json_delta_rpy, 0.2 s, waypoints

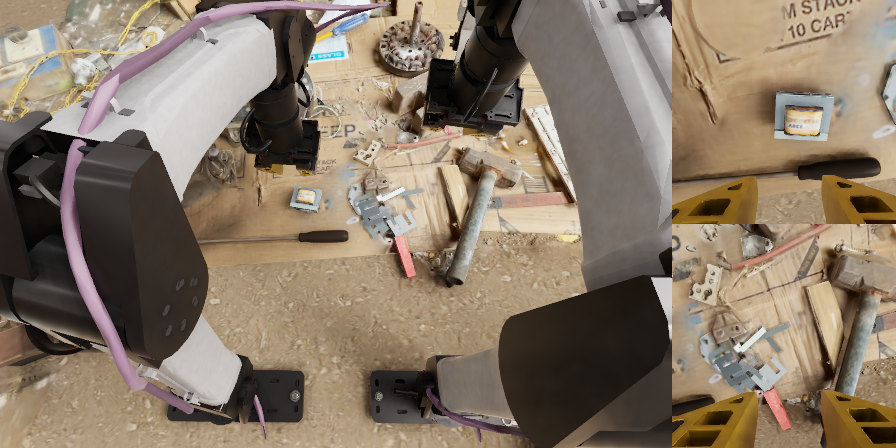R 337 -156 206, 24 -5 -97, -18 -98 0, 33. L 330 72 113, 2 0 -100, -8 -100 0, 32. Camera 38 -9 573, 39 2 -92, 1 -100 -2

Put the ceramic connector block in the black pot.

{"right": {"rotation": {"roll": 0.1, "pitch": 0.0, "yaw": 0.0}}, "left": {"position": {"x": 19.0, "y": -30.8, "z": -8.0}, "rotation": {"roll": 0.3, "pitch": 0.5, "yaw": -6.2}}}
